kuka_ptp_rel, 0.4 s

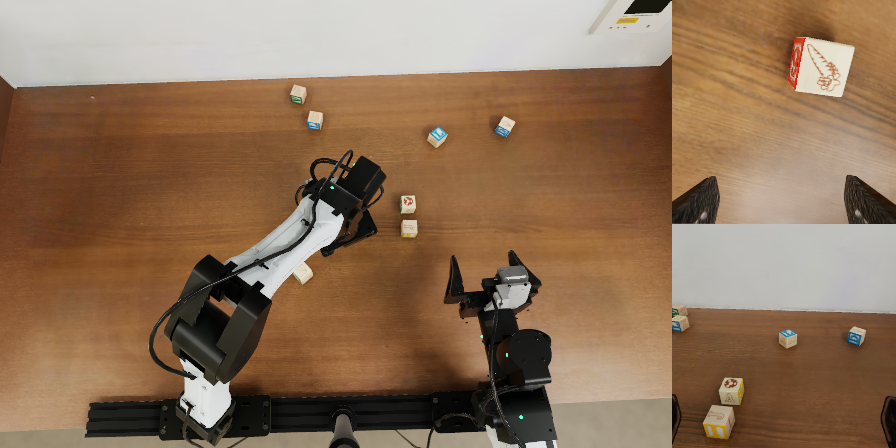R joints 4 0 0 -5 1 1, 244 -232 182, 99 5 -11, 5 -100 0, 100. L joints -38 116 85 -50 0 -59, 331 -3 74, 13 -10 -99, 37 -92 14, 65. Camera 57 22 929, 33 -1 -94, -3 -100 0

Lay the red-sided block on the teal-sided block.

L: PTP_REL {A1 -6.21, A2 -0.45, A3 -7.00, A4 12.81, A5 -14.46, A6 1.14}
L: GRIP(66.3)
